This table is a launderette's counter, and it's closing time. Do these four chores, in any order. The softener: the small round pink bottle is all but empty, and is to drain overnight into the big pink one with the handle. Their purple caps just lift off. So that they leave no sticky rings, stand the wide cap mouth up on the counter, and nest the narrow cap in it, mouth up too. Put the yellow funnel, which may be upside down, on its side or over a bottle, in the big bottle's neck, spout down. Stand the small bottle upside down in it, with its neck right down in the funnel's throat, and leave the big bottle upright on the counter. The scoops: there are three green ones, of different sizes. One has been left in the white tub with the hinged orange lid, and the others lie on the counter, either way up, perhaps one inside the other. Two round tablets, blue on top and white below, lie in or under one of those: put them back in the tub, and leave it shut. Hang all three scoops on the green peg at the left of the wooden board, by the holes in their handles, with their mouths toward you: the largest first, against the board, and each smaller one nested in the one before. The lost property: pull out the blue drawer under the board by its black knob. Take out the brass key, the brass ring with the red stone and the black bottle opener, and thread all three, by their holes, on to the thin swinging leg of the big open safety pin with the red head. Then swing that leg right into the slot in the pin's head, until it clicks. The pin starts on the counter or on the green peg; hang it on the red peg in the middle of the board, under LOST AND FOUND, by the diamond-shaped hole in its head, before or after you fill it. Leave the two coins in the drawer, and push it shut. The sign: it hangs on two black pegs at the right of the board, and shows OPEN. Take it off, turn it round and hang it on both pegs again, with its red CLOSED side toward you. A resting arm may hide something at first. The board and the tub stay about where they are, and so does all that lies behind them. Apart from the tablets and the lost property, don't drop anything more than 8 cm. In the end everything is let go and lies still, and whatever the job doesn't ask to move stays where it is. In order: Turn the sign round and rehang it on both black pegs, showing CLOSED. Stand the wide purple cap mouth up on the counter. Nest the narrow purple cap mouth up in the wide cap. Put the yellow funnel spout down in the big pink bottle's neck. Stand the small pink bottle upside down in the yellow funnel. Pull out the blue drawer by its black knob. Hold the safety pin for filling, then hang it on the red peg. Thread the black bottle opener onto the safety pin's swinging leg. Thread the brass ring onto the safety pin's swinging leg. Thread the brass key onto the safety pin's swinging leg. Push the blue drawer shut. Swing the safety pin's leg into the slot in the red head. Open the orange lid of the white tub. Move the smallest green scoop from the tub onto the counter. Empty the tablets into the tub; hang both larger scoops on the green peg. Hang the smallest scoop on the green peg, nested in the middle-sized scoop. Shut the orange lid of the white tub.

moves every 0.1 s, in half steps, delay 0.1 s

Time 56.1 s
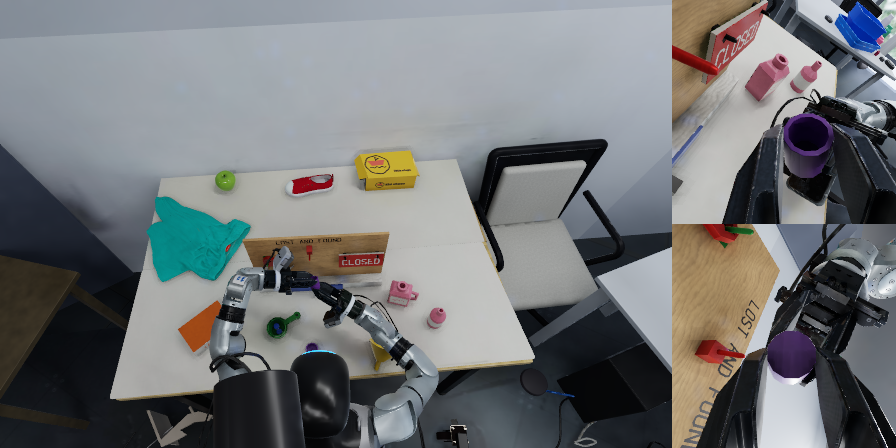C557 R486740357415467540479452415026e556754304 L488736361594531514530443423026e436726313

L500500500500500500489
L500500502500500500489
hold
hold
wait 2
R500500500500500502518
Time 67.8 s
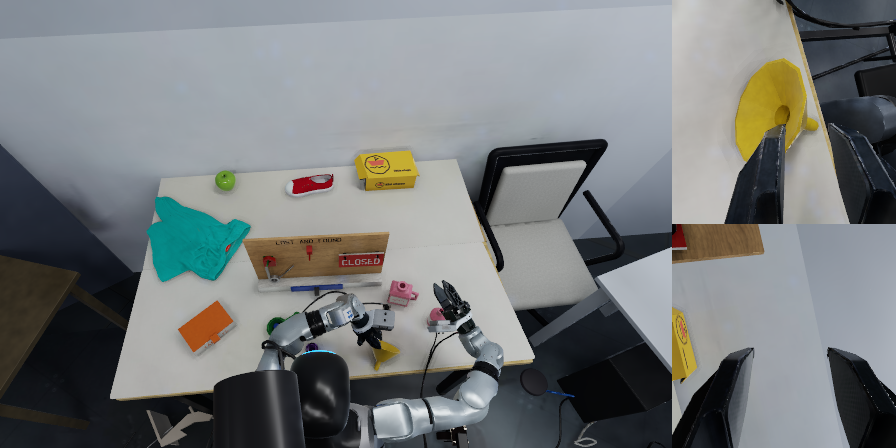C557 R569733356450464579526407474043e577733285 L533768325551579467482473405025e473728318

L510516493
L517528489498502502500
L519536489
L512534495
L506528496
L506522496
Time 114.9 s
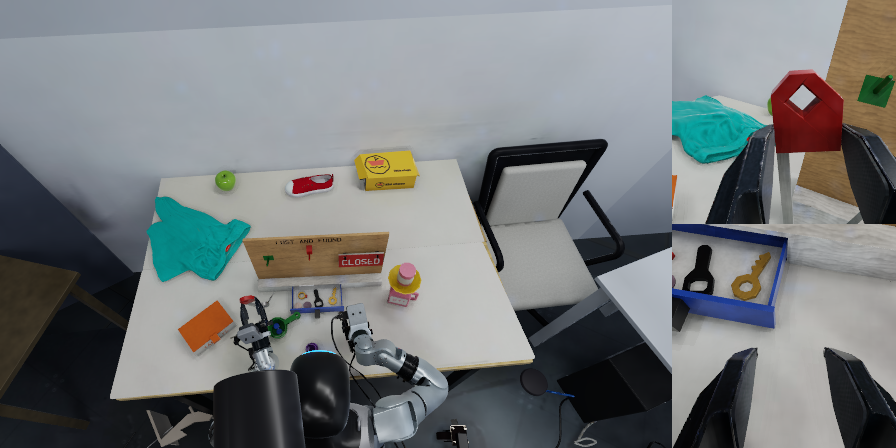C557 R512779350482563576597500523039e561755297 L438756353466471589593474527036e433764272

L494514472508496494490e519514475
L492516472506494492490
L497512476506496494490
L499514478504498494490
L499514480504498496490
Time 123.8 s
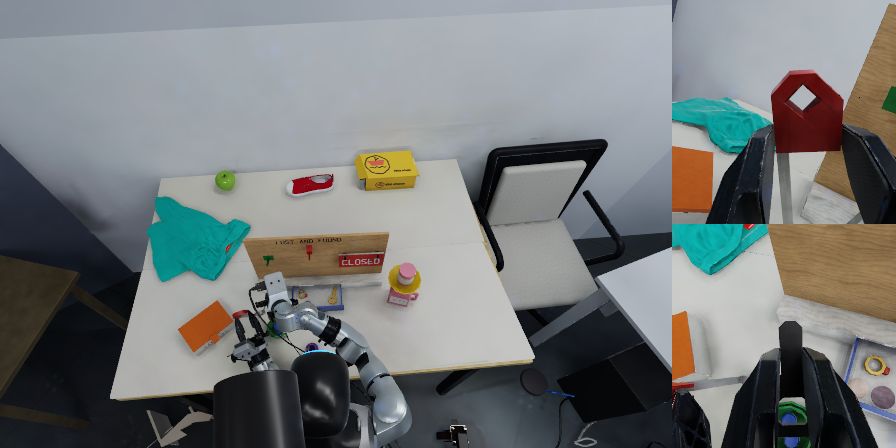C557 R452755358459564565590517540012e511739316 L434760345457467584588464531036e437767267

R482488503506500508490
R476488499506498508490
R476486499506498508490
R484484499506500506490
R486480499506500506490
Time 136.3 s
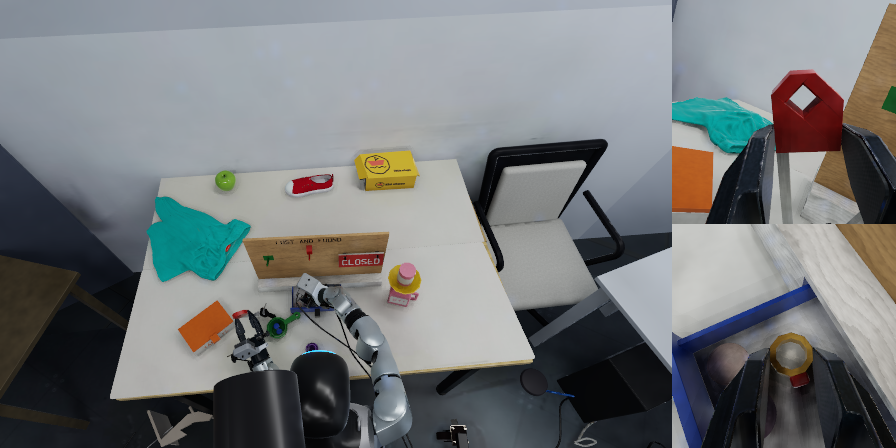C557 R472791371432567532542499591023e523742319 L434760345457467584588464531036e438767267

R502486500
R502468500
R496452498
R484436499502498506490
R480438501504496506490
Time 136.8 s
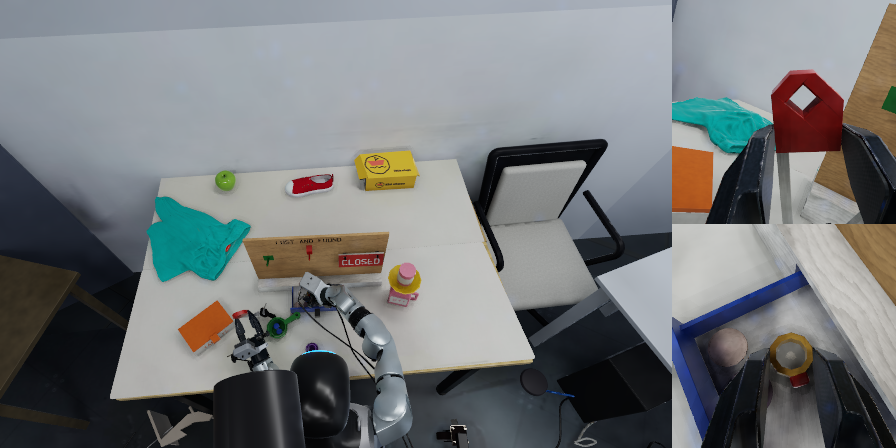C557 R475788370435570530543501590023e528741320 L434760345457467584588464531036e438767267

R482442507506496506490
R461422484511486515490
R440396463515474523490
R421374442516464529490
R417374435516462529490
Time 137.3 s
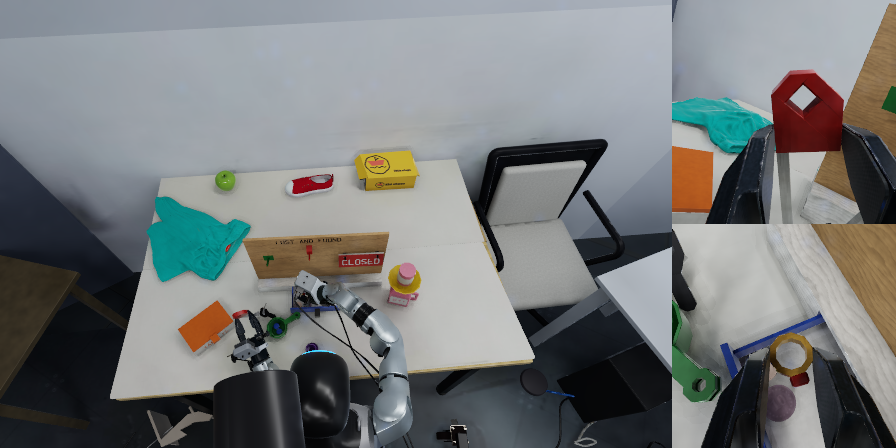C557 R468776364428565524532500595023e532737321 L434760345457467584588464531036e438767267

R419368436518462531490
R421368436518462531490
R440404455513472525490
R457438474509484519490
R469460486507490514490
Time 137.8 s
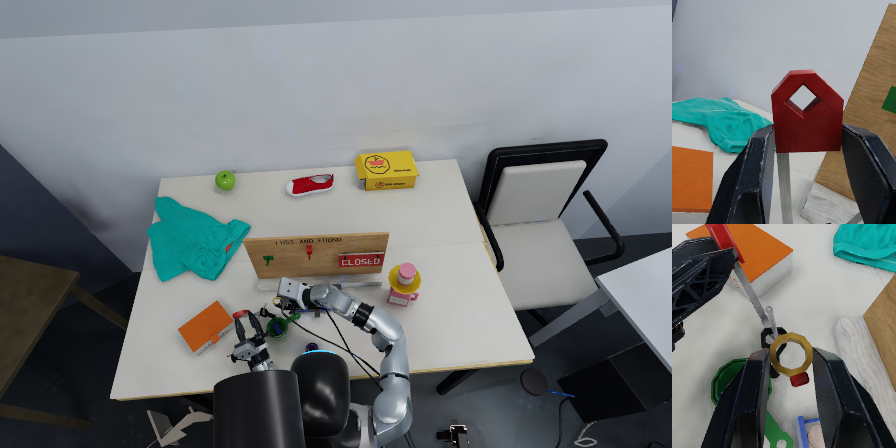C557 R456760353416553511511496599023e532734322 L434760345457467584588464531036e438767267

R472462492507492514490
R474466495507492512490
R474468497509492513490
R480470499509494511490e490504499
R486470503508496508490
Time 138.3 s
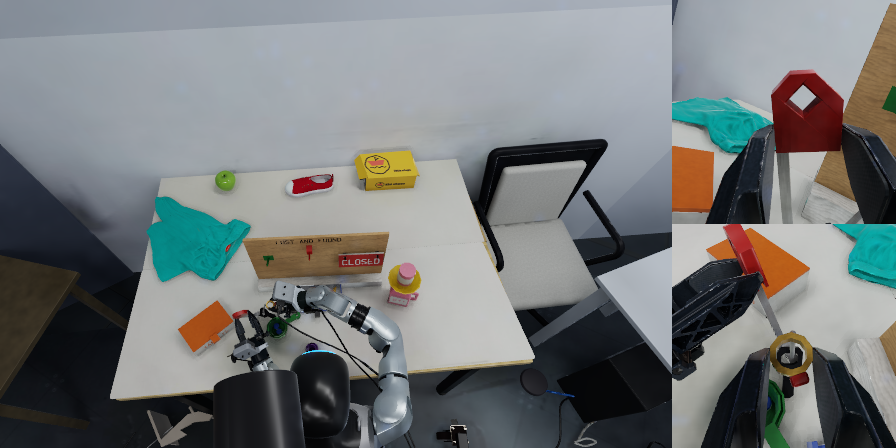C557 R452758350413549507506496600023e531734322 L434760345457467584588464531036e438767267

R492470506506500508490
R494472508506500508490
R492472506508500508490
R492472506508500508490
R492476502506498506490
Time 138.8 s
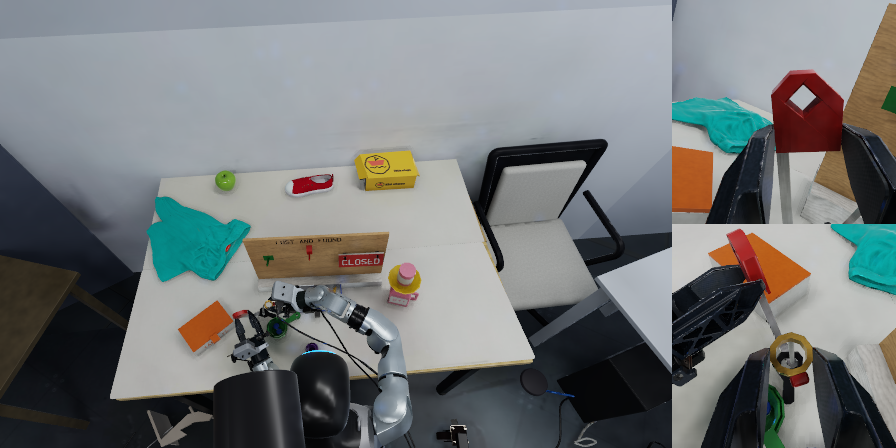C557 R452757350412548508506495600023e530735322 L434760345457467584588464531036e438767267

R496482502
R496490502
R498496502
hold
hold
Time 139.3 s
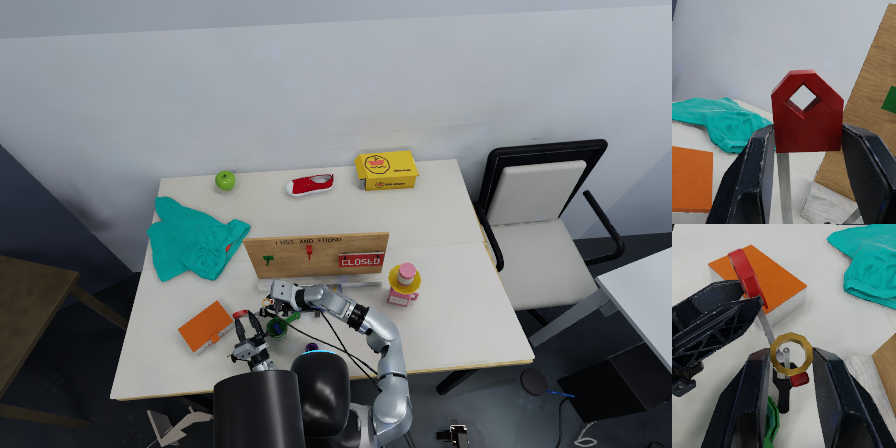C557 R451755351412546508505493600023e530735322 L434760345457467584588464531036e438767267

hold
R500506500502502502490
R498510500
R496516500
R496520502
R496530502
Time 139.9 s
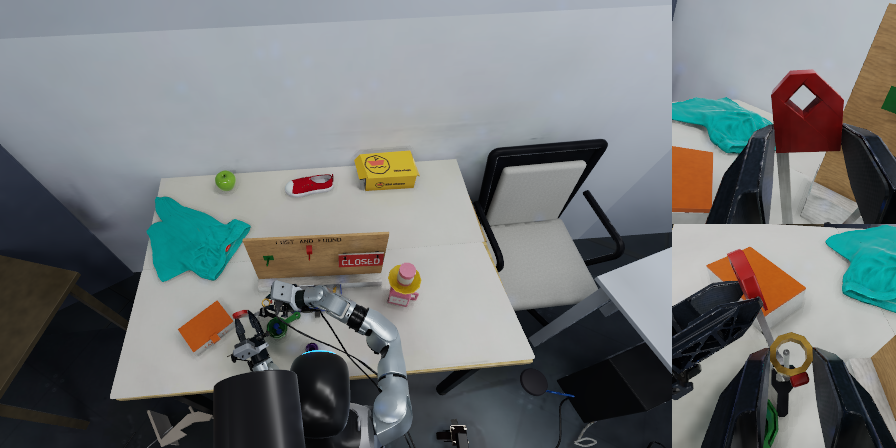C557 R450756351411544509506492599023e530736322 L434760345457467584588464531036e438767267

R496534504
R496530502
R498526502
R500524500
R498526500
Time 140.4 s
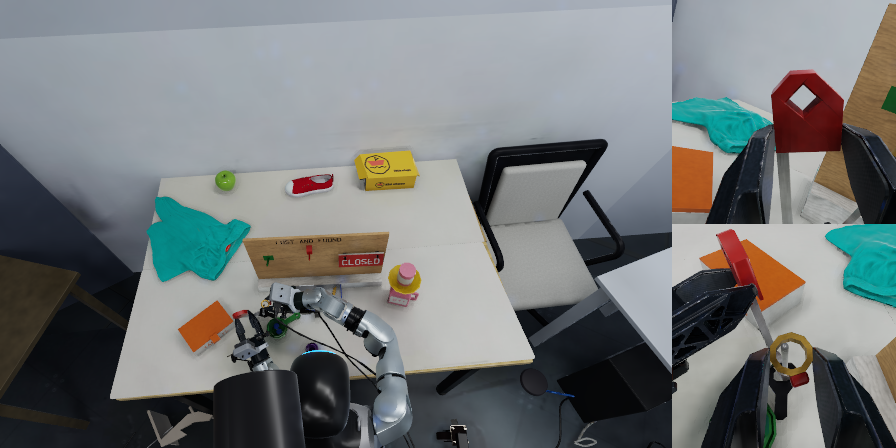C557 R449760352411544510507491599023e528738321 L434760345457467584588464531036e438767267

R498526500
R498524500
R500518500
R500514498
R502510498
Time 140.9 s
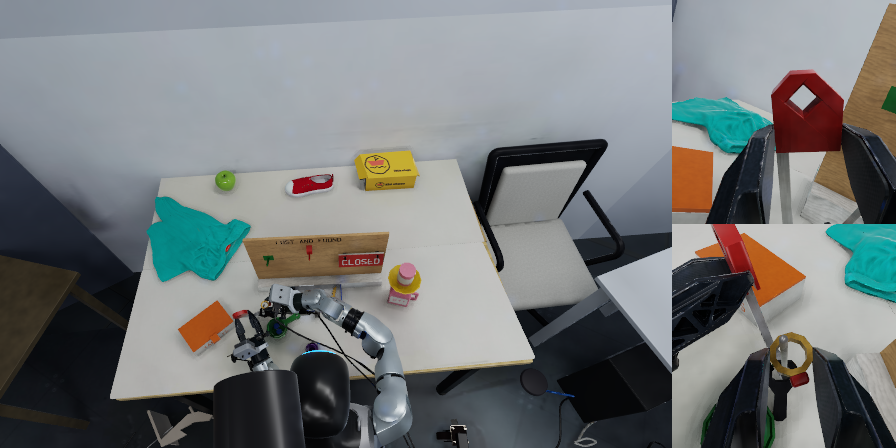C557 R448763352411544510507491599023e527739321 L434760345457467584588464531036e438767267

R502510496
R502510496
R502510496
R500506498
hold
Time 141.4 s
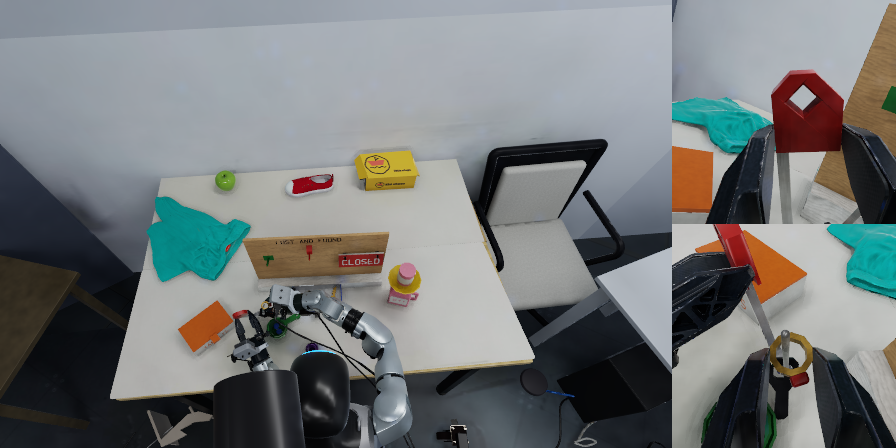C557 R449764352411545509507492599023e527739321 L434760345457467584588464531036e438767267

hold
hold
R500502500500500500514
R500500500500500500512
R500500500500500500508
hold
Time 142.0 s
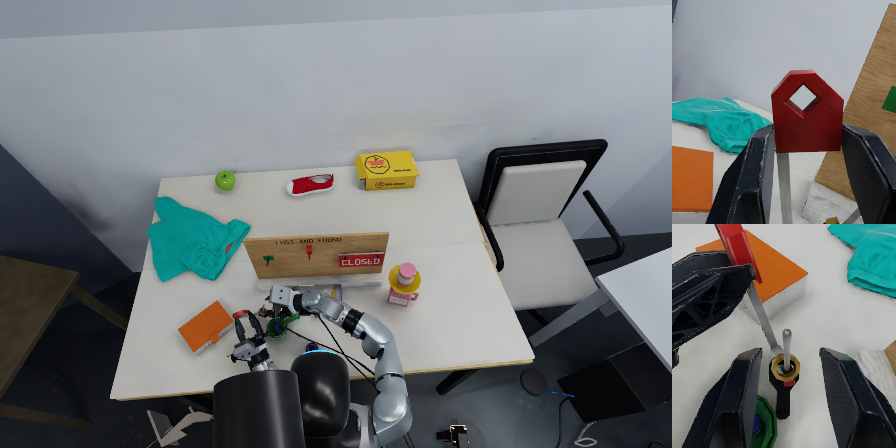C557 R448764352411545509506492599034e527739321 L434760345457467584588464531036e438767267

hold
hold
R510480497
R520458495
R525438489
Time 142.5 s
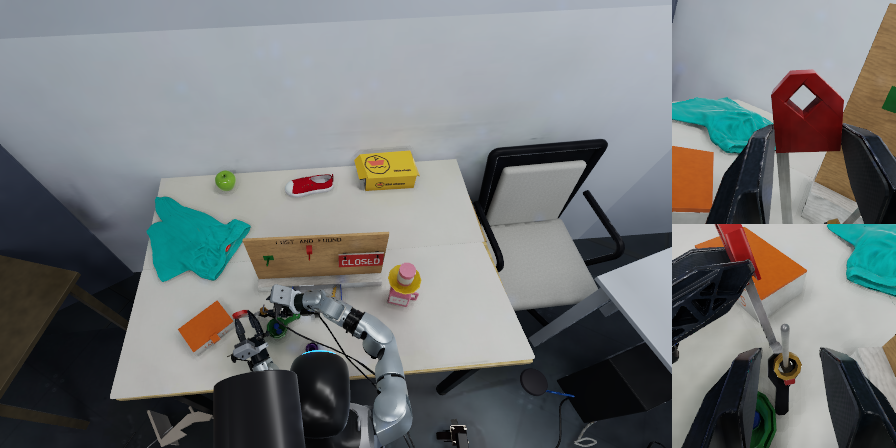C557 R451762352412546510507491599034e529738321 L434760345457467584588464531036e438767267

R521430487
R515444487
R509460490
R522488499494512496500
R542508508489524487500
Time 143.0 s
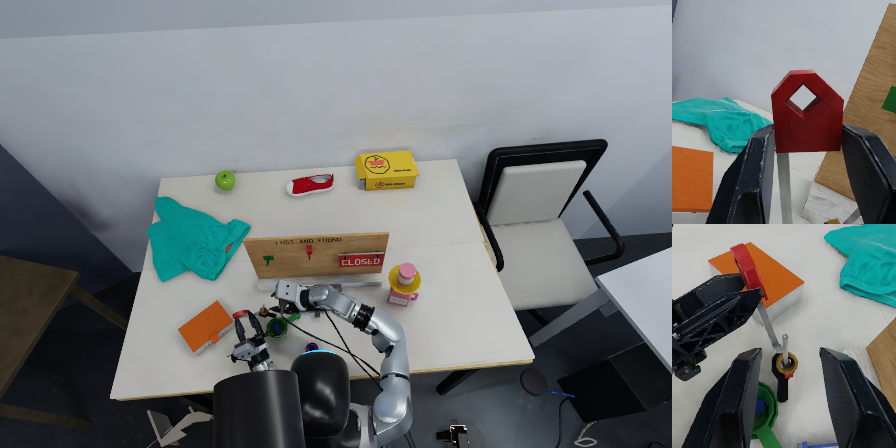C557 R455754351412547511508492599034e534735322 L434760345457467584588464531036e438767267

R553520511485530483500
R558528509481532481500
R557528511481534481500
R557530511481534481500
R559530511483534481500
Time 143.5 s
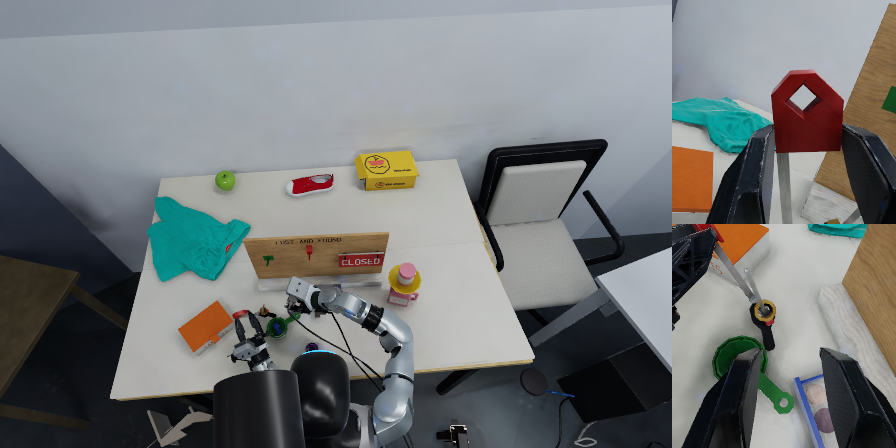C557 R468760355425562526533500594034e539735321 L434760345457467584588464531036e438767267

R561530511483534481500
R559528511483532479500
R559528511483532479500
R563532513481534479500
R562532509481534481500
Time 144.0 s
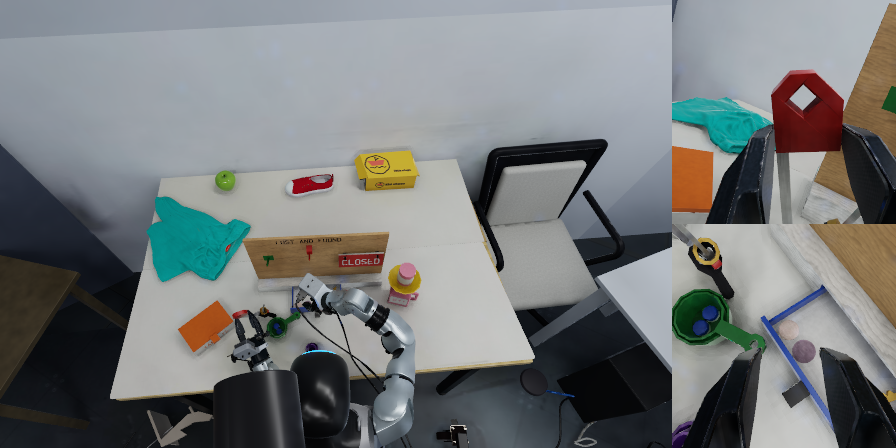C557 R481767358445576535556503583034e540736321 L434760345457467584588464531036e438767267

R560532509481534481500
R560532509481534481500
R558530509483532481500
R552528507483528483500e504490502
R538522504487522487500e506488502
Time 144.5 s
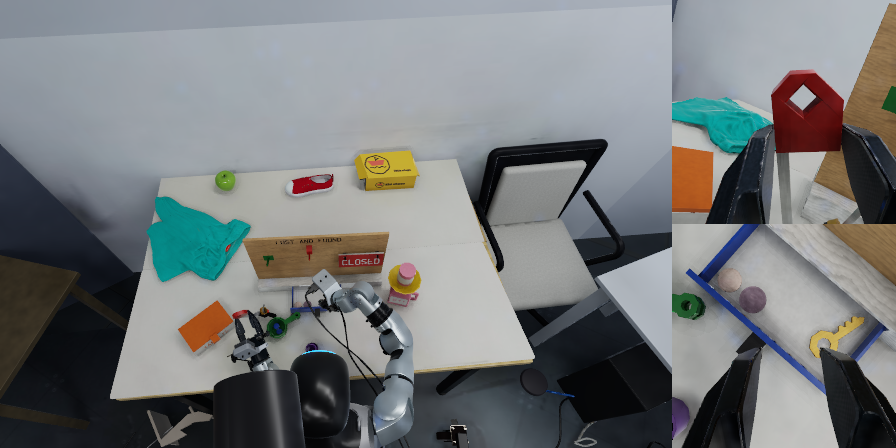C557 R494774361467587536576502565034e539737321 L434760345457467584588464531036e438767267

R526522505490516491500
R514520507494512496500
R512518509496508496500
R512516509496506496500
R512514509498506494500
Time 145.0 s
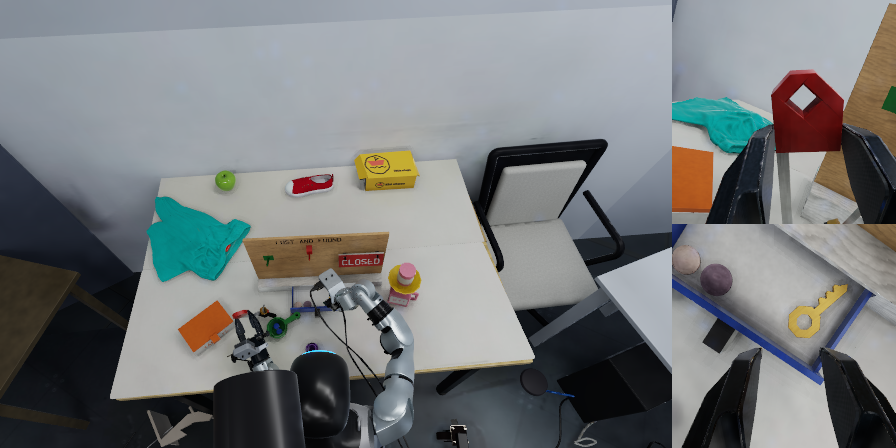C557 R498779362474590534581501558034e539737321 L434760345457467584588464531036e438767267

R510510509498506496500
R508510508500506496500
R508508508500506496500
R504504506
R504502504
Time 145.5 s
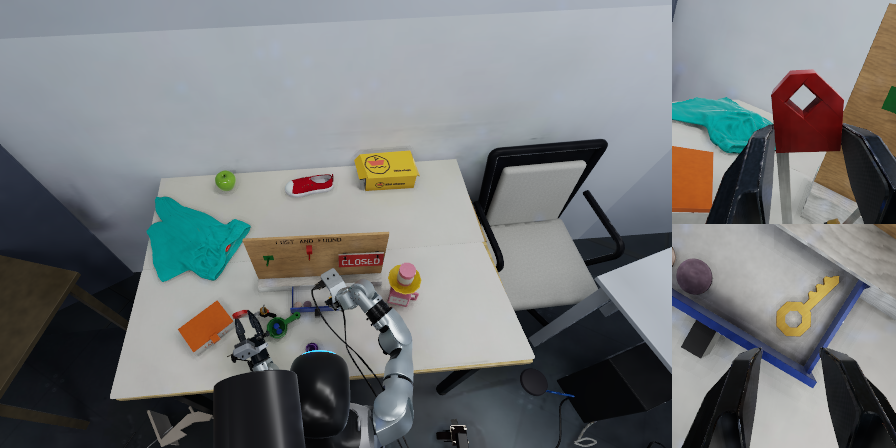C557 R500782363478592533584500554034e538737321 L434760345457467584588464531036e438767267

R502498504
R500496504
R500496502
R500496502
hold
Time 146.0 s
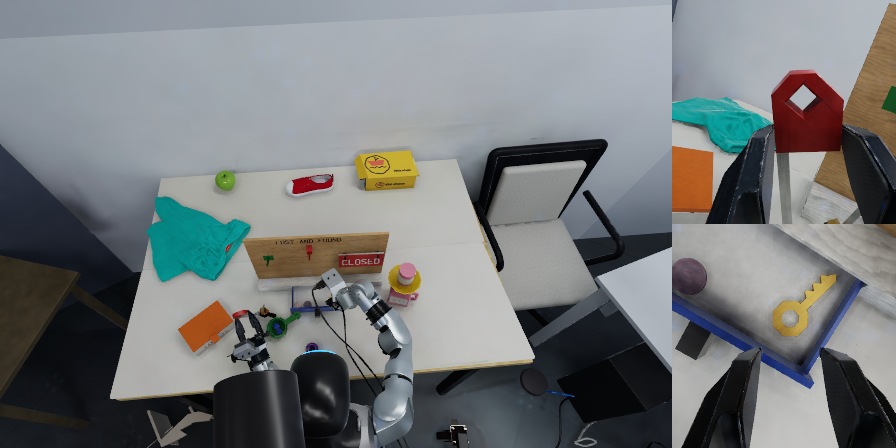C557 R500782363478592534584500554034e538737321 L434760345457467584588464531036e438767267

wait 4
R498512504
R494528508502498500500
R495536514
R497536512
R502532508
R502526508
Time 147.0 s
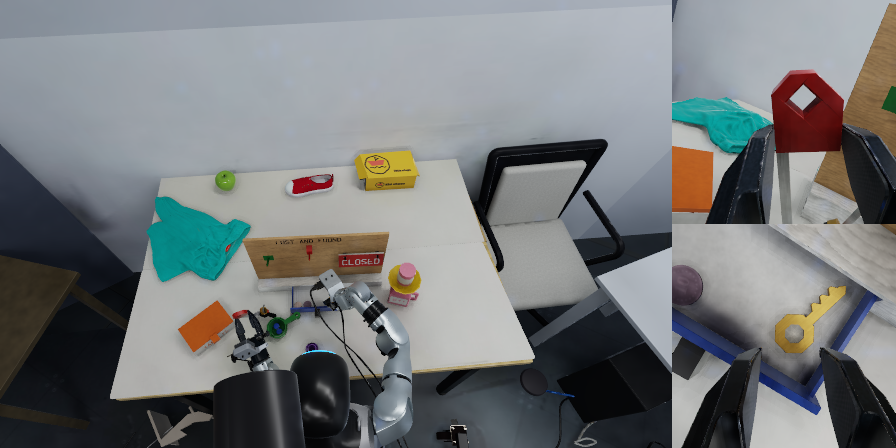C557 R498786365477591535583499555034e536738321 L434760345457467584588464531036e438767267

R502524506
R504520504
R504522502
R502522502
R502522502
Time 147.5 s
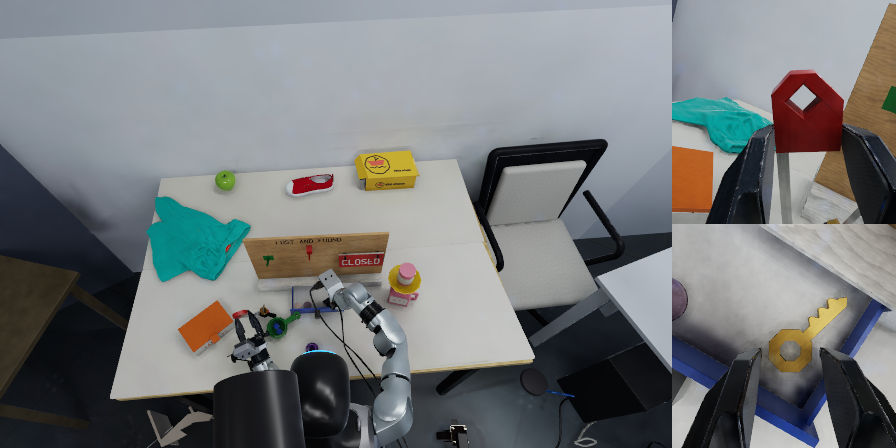C557 R497790367477591536584499555034e535738321 L434760345457467584588464531036e438767267

R502516500
R506512498
R508510496500500498482
R508508496500500498482
R504506498500500498490
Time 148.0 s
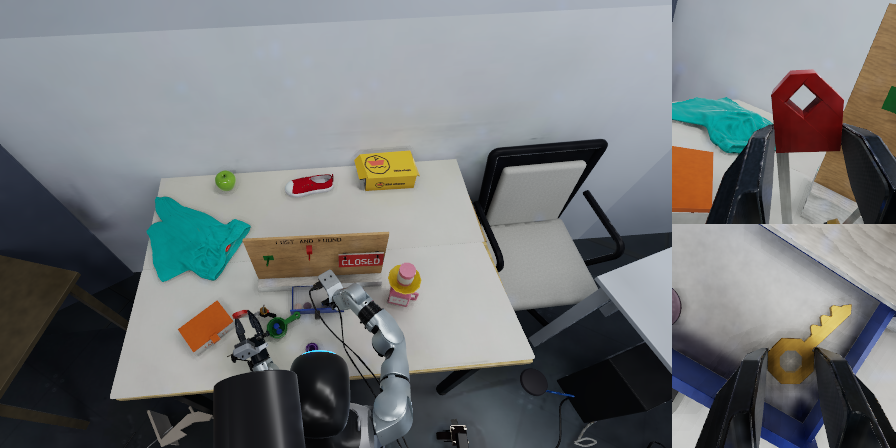C557 R497791367477590536583499555027e534738321 L434760345457467584588464531036e438767267

R504508498498502498490
R504508498498502498490
R504506498
R504506496
R504506496
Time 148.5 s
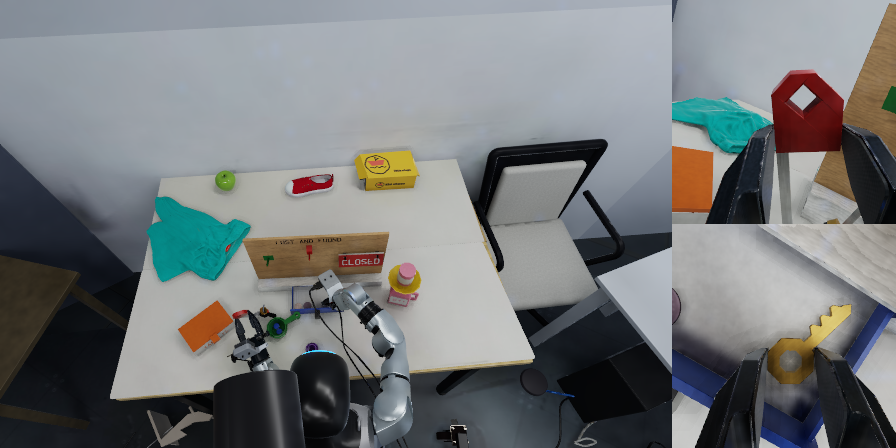C557 R497791368477590536584499555027e534738321 L434760345457467584588464531036e438767267

R504506496
R504506496
R502506496
R502506496
R502504496
R502504496
R502504496
R502504496
R502504496
R502504496
R502486496
R502470496
R500454498
R496440502
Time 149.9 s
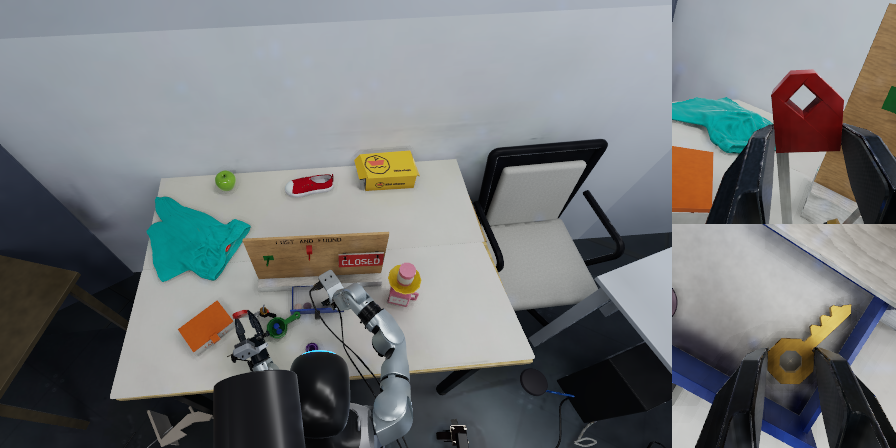C557 R499789366481592534584497554027e534738321 L434760345457467584588464531036e438767267

R490442507504498506490
R484448507504498508490
R448440495507484512490
R413424483511470517490
R389414474513462521490
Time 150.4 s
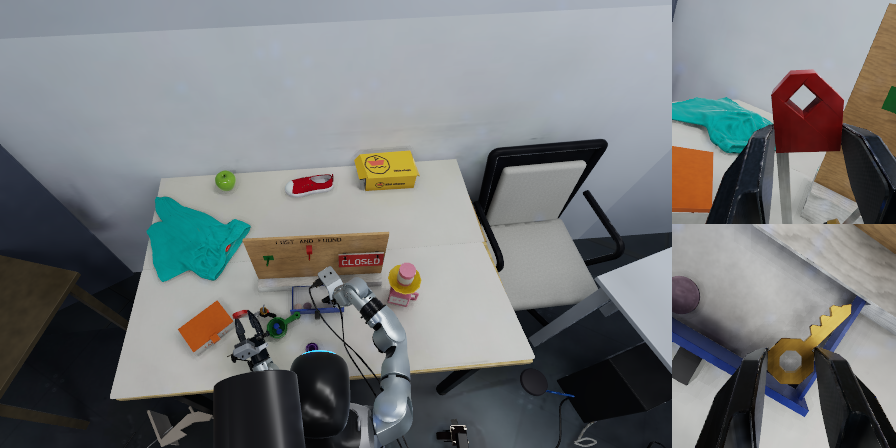C557 R494780365476591534580498560027e533734322 L434760345457467584588464531036e438767267

R385412470513460521490
R388414468513460521490
R388414466513458521490
R390418466513460519490
R394418468515462519490
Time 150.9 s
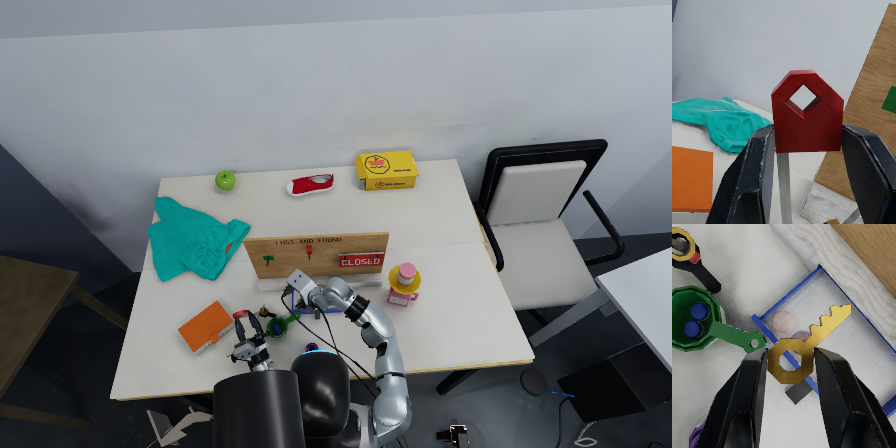C557 R473766357458585530560501580027e526727323 L434760345457467584588464531036e438767267

R395418470513462519490e454438492
R397420472513462519490e451436485
R425450484511474515490
R454480496505486510490
R476490505506494508490
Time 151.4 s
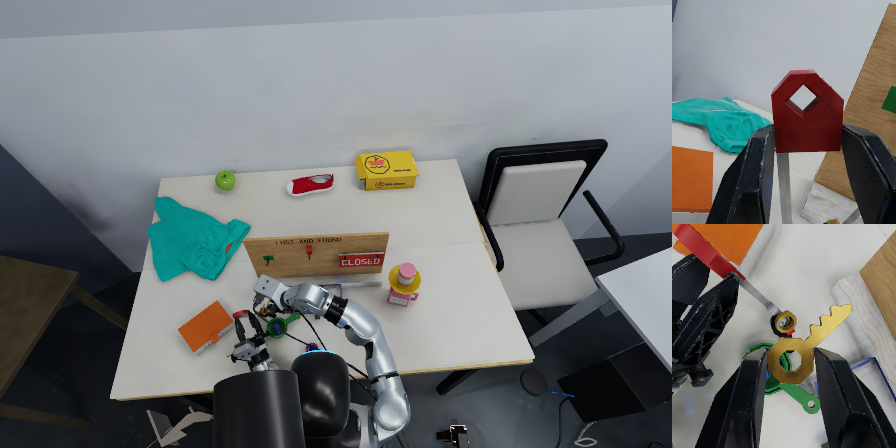C557 R453755350443579522537500593027e516718321 L434760345457467584588464531036e438767267

R478488503506496508490
R476486501506494508490
R476492501504494506490
R480492503504496506490
R484484505506498506490
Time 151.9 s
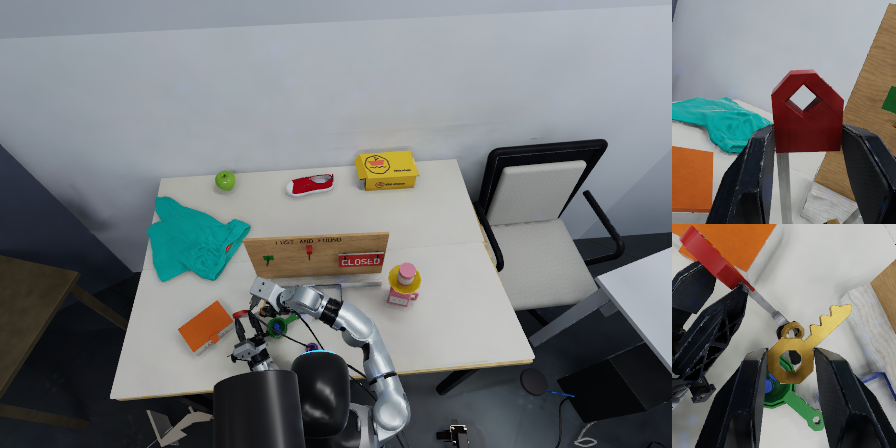C557 R450757350441578521534500594027e514718320 L434760345457467584588464531036e438767267

R488480503506498506490
R490482503504498506490
R492480504504498506490
R492480504504498506490
R492482504504498504490
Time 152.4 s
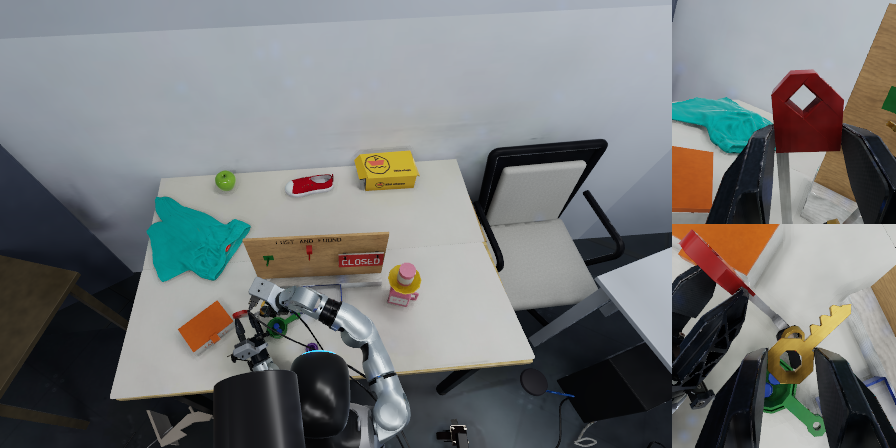C557 R450756350440577522533499594027e513718320 L434760345457467584588464531036e438767267

R492484504
R496488504
R498496500
hold
hold
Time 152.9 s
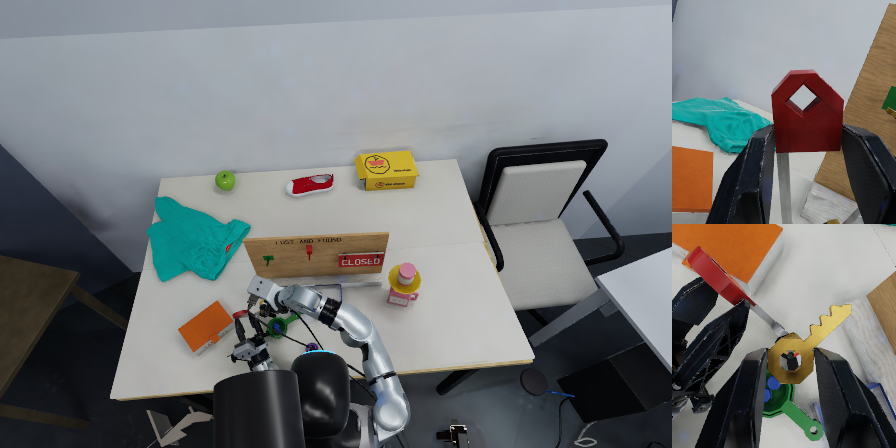C557 R449754350439576522533499594027e513718320 L434760345457467584588464531036e438767267

R498502502502502498490
R498508502504502494490
R498510504504502496490
R500512504
R500514504
R500518504
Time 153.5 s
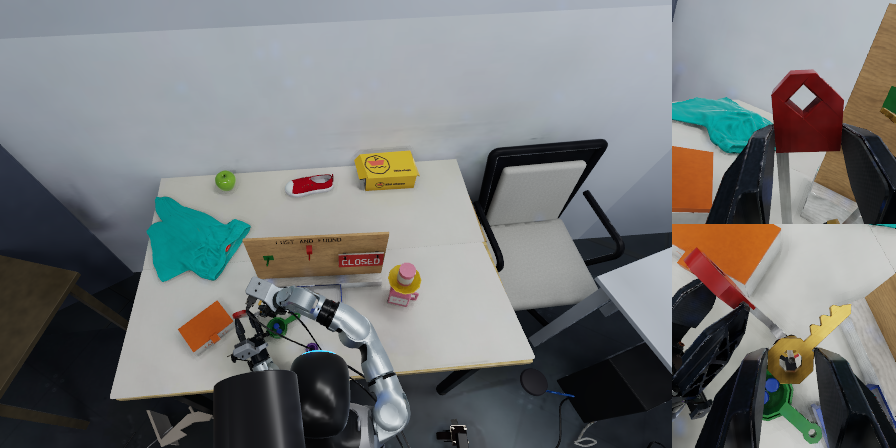C557 R448756351440576524533496594027e512718319 L434760345457467584588464531036e438767267

R498522502
R498526502
R498526502
R498522504
R498522504
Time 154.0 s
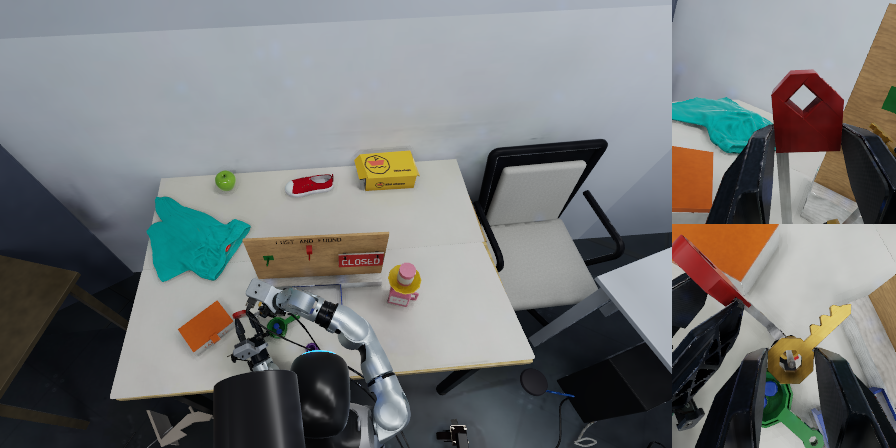C557 R447759351440576525533496594027e511720319 L434760345457467584588464531036e438767267

R500522502
R498524502
R498520500
R500514500
R502510500
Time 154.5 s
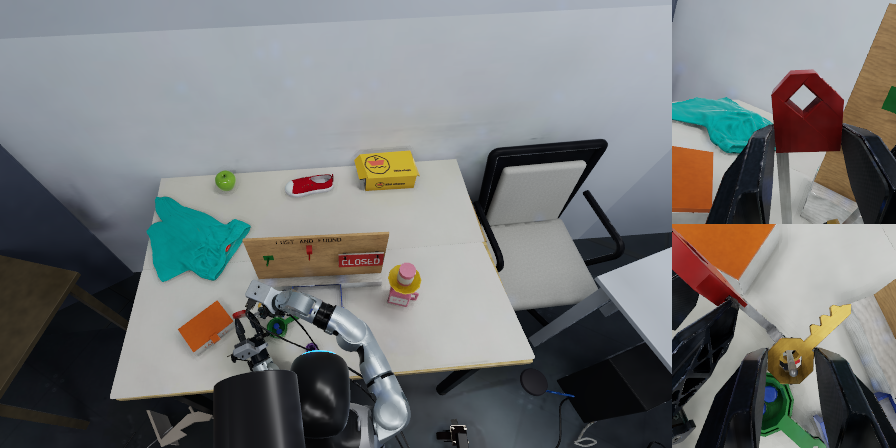C557 R446762352440576525533496594027e510722319 L434760345457467584588464531036e438767267

R502508500
R502508500
R502508498
R502504498
hold
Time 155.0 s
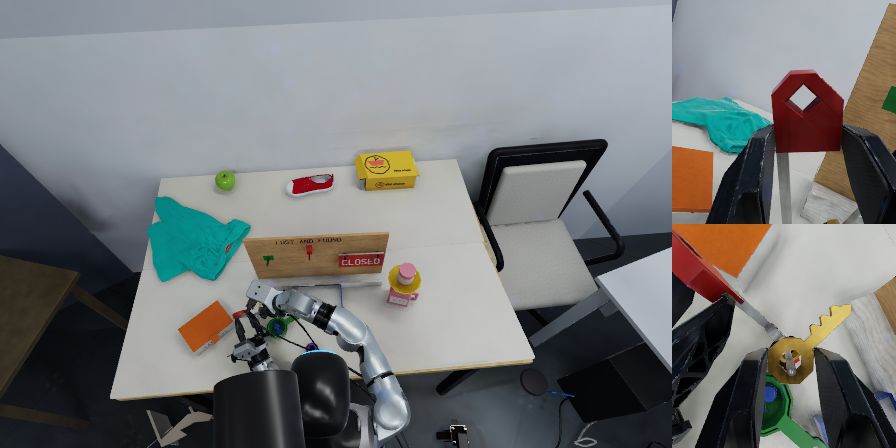C557 R447763352440577525534496594027e510722319 L434760345457467584588464531036e438767267

hold
hold
R500502500500500498514
R500500500500500498512
R502500502500500498508
hold
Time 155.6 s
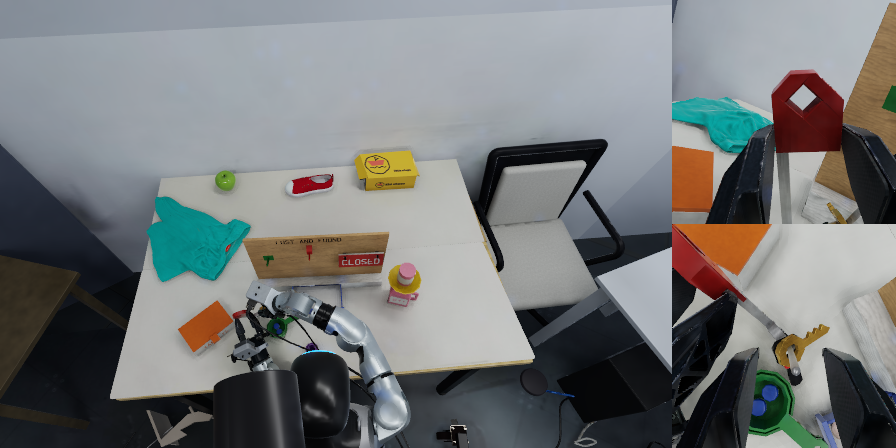C557 R447763351441577524533496594037e510722319 L434760345457467584588464531036e438767267

hold
hold
R506476496
R512454493
R515438485
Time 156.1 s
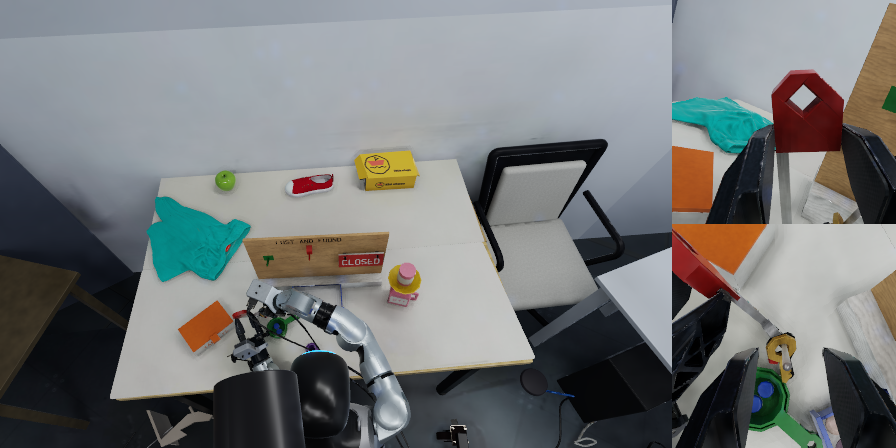C557 R448760353442577526534494594037e511720319 L434760345457467584588464531036e438767267

R511436477
R507452480
R505468484
R525504489498504506500
R544530492501510510500
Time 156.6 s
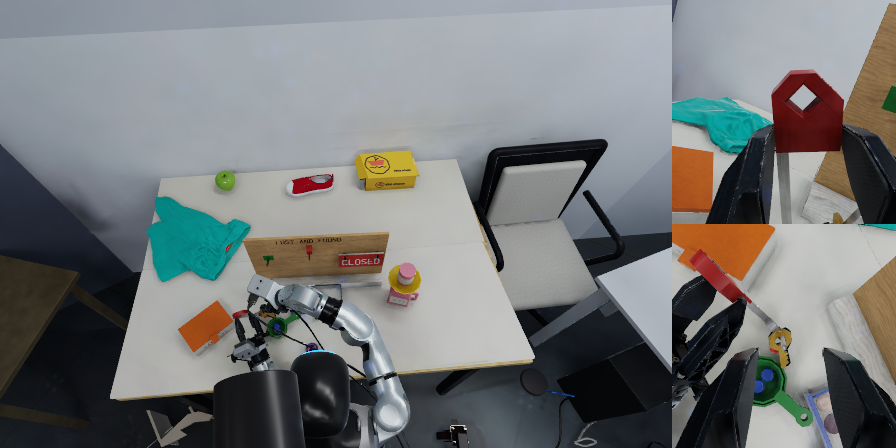C557 R452751351442577527535494593037e517718320 L434760345457467584588464531036e438767267

R553544485501510512500
R547538481503508512462
R547536483505508514462
R549538485505510514477
R547536487505510516500
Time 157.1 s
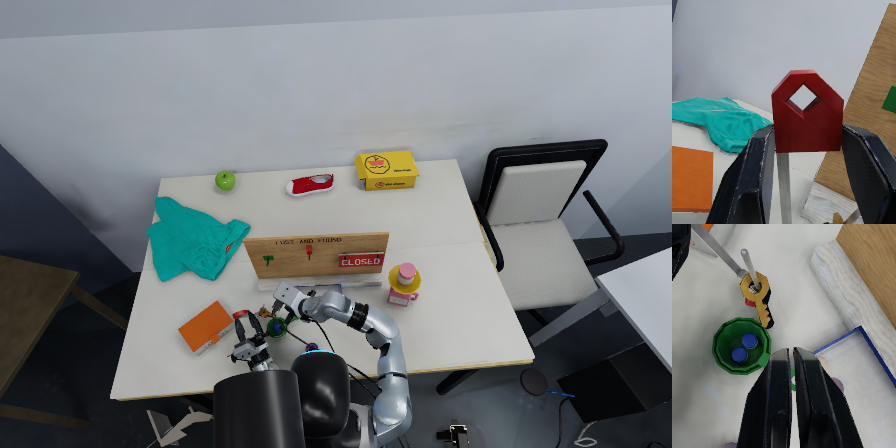C557 R467764351441573535546495588000e533733322 L434760345457467584588464531036e438767267

R547534489505510516500
R548534493507512516500
R550534497509512515500
R550534497509512515500
R548536497509512517500
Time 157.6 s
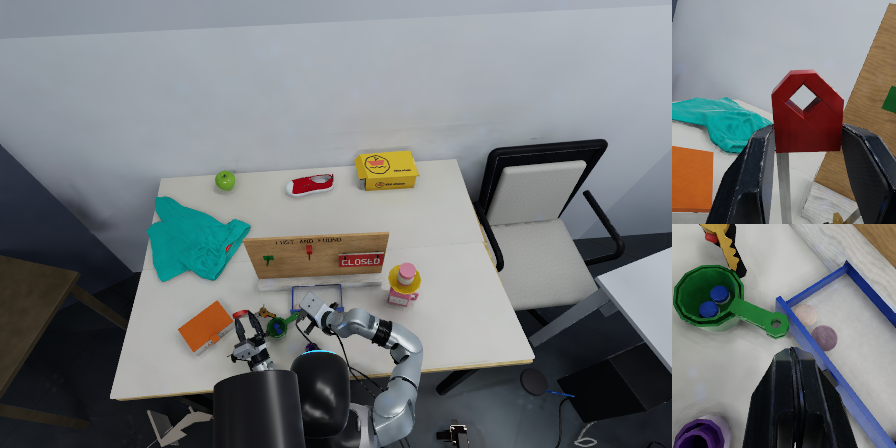C557 R481776350440567544557497582000e548745315 L434760345457467584588464531036e438767267

R548538497507512516500
R548538497507512514500
R536526498507508512500
R532522500507508512500
R532524500507508512500
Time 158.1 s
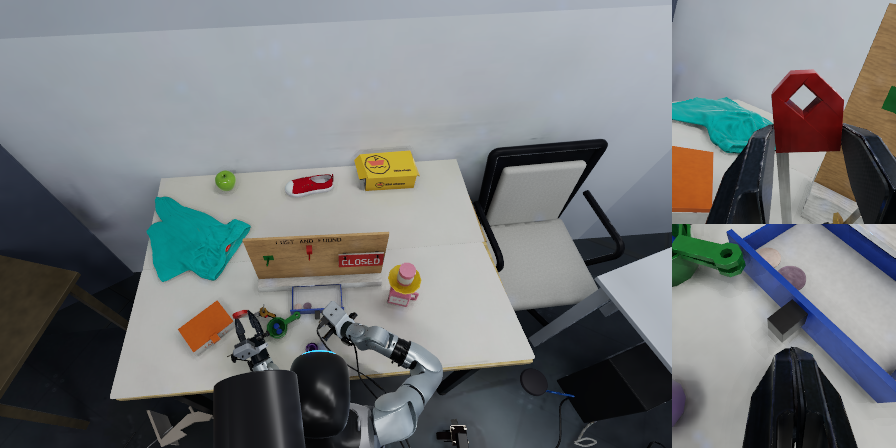C557 R493785350440561552565499576000e558750305 L434760345457467584588464531036e438767267

R523522513506506508500
R510514529504502506500
R502510540
R500506544
R497502552
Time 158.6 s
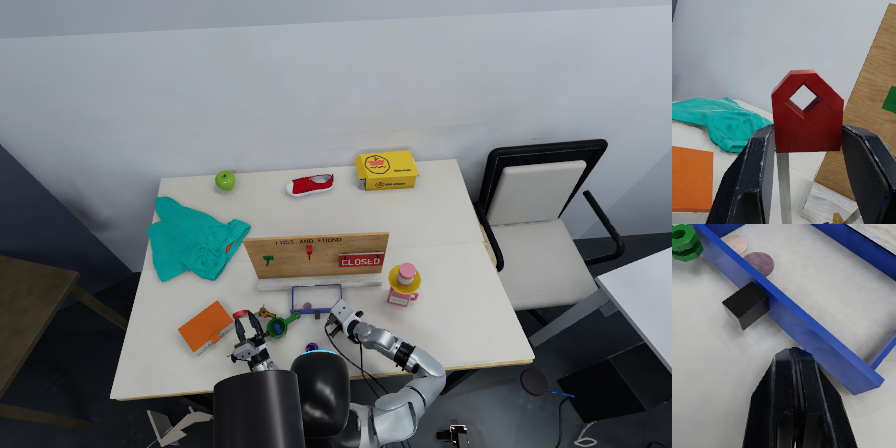C557 R496789356439558555567499575000e558751304 L434760345457467584588464531036e438767267

R499502556
R499500560
R501500556
R502500542
R502500534
